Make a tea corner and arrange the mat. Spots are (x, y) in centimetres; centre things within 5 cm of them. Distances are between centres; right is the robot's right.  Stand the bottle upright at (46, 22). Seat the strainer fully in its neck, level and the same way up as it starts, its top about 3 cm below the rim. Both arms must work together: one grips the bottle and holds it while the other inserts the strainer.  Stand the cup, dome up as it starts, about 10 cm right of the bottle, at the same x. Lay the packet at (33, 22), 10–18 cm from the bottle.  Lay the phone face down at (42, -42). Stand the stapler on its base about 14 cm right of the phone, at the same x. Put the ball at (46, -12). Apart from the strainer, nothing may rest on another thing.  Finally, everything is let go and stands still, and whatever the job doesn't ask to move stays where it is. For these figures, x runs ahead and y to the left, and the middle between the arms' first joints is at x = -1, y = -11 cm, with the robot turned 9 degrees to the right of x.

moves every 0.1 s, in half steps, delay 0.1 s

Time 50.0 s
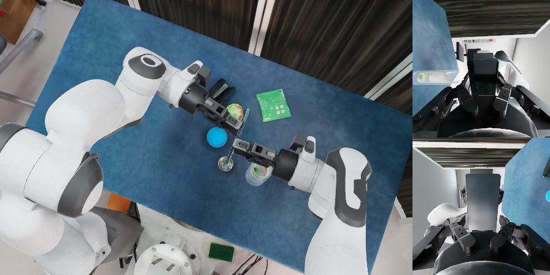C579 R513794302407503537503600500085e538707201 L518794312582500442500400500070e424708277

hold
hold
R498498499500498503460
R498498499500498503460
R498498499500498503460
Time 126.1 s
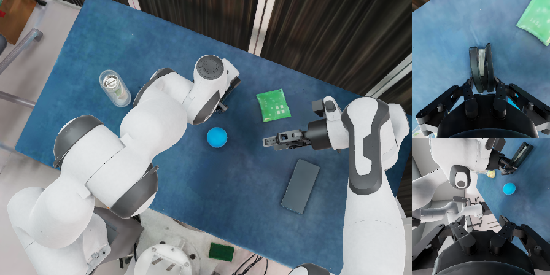C579 R536805303410542489542591505085e555722212 L501861349501600500567499426049e448721279

L508402473502544494490
L508420466502550494490
L508438463502552494490
L508450463502554494490
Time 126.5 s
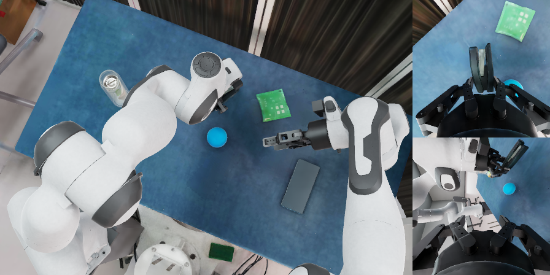C579 R536805303410542489542591505085e555722212 L503850345506600501548498412049e441715275

L508452469505554494490
L509452474508554493490
L511450478510554490490
L512448477510554490490
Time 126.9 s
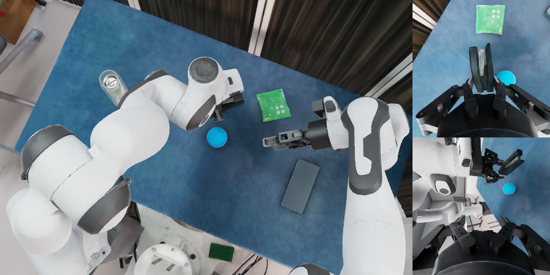C579 R536805303410542489542591505085e555722212 L504846340510599500522497403049e437711273

L512448477511554488490
L512448477511552488490
L515448476511552488490
L515448476511552488490
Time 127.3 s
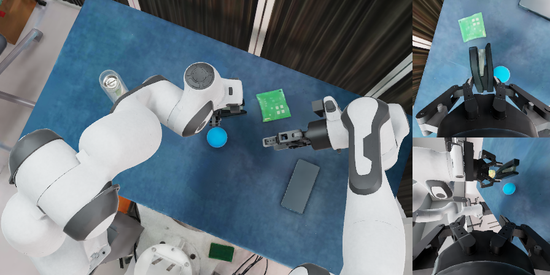C579 R536805303410542489542591505085e555722212 L505841336515599501495502400049e432708270

L516448475511552488490
L516448475512550487490
L516448475514550488490
L516448475514550488490
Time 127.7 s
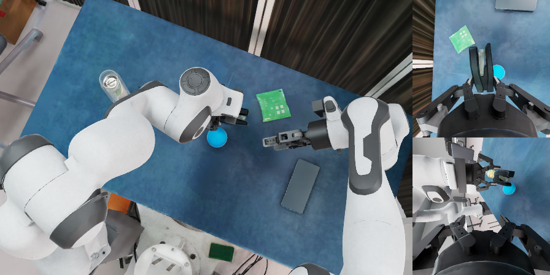C579 R536805303410542489542591505085e555722212 L507836332520598501468508406049e428706267

L518448473514550488490
L519448474514550488490
L519448474517550488490
L518450476517550488490
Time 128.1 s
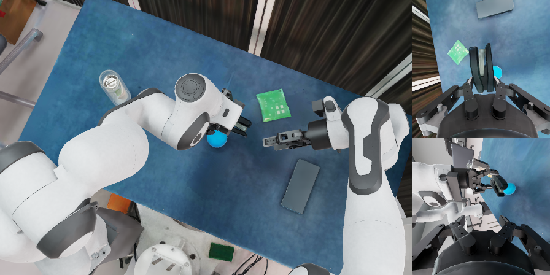C579 R536805303410542489542591505085e555722212 L509831328525597502445516418049e424704263

L516450475518550489490
L516448475518550489490
L518448473518548489490
L519446474518548489490
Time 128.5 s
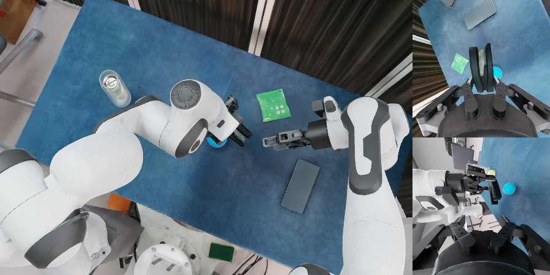C579 R536805303410542489542591505085e555722212 L511827324530595503427525437049e421702260

L520448473520548487490
L520448473521550488490
L522448471521550488490
L521448468521548488490
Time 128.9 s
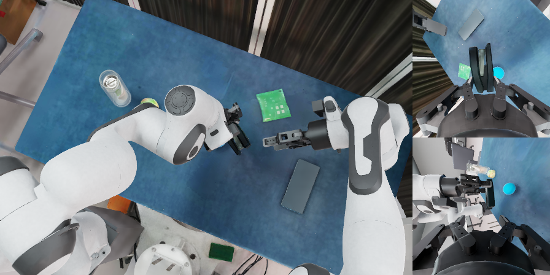C579 R536805303410542489542591505085e555722212 L512822320535594503415533460049e417701256

L524446468521548488490
L524446468524548488490
L521456476517534490490
L516466485510518493490
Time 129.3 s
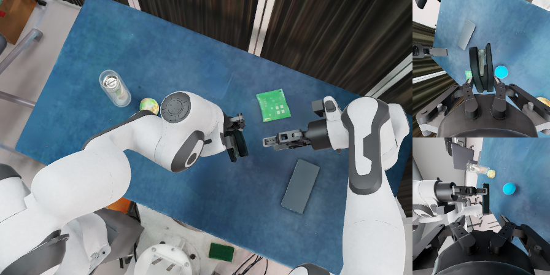C579 R536805303410542489542591505085e555722212 L514817316540592504409540485049e414700253

L513474492504508495490
L512478497
L513480500
L513480500
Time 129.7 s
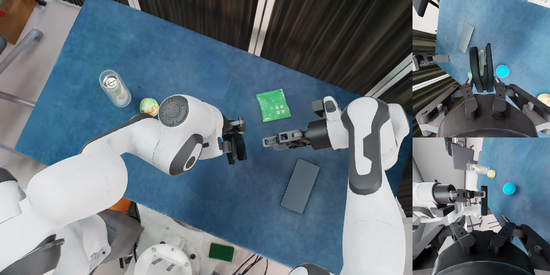C579 R536805303410542489542591505085e555722212 L514816315540591504409541489049e412699252

L513482500
L511486498
L510490500
L506496502
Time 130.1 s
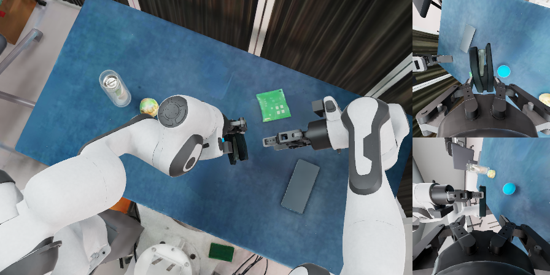C579 R537805303410542489542591505085e555722212 L515814314542591505410542489049e412699251

L505500504
hold
L502504501
L500504500
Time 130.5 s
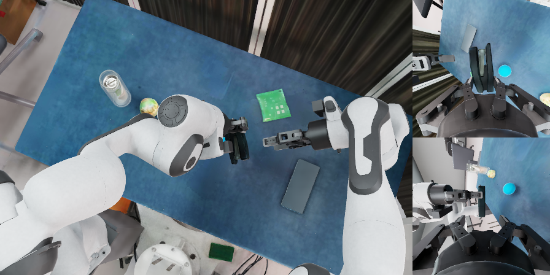C579 R537805303410542489542591505085e555722212 L516813315542590505410543489049e412699251

L501504498
L501504498
L503504500
L502504501
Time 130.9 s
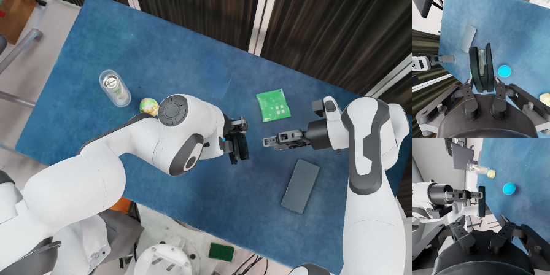C579 R537805303410542489542591505085e555722212 L516814315542591504410542489049e412699251

hold
hold
hold
hold
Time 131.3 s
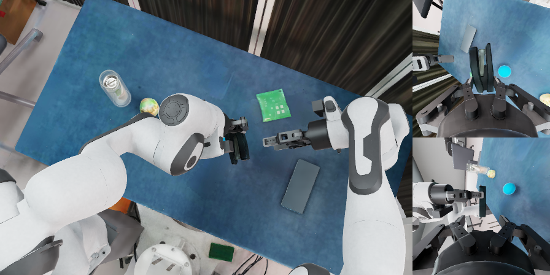C579 R537805303410542489542591505085e555722212 L516814315542591504410542489049e412699251

hold
hold
R500498500500500500470
R500498500500500500470
R500500500500500500474
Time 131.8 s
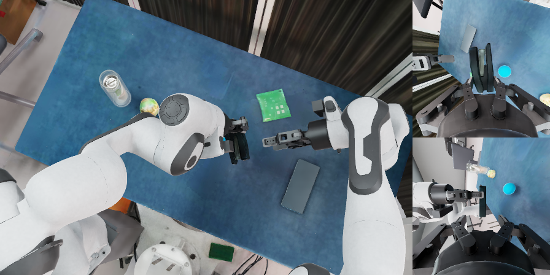C579 R537805303410542489542591505071e555722212 L516814315542591504410542489049e412699251

R500500500500500500484
R500500500500500500494
hold
hold
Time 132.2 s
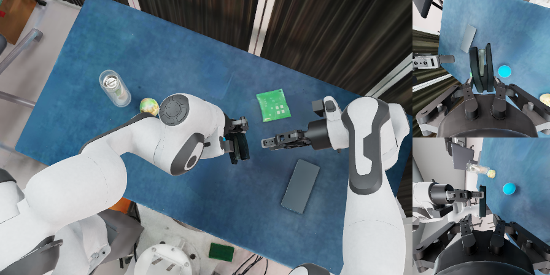C579 R536805303410542489541591505054e555722213 L516814315542591504410542489049e412699251

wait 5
R474514495
R454524495
R448526493
R444530495
R448530496
R452526497504506498500
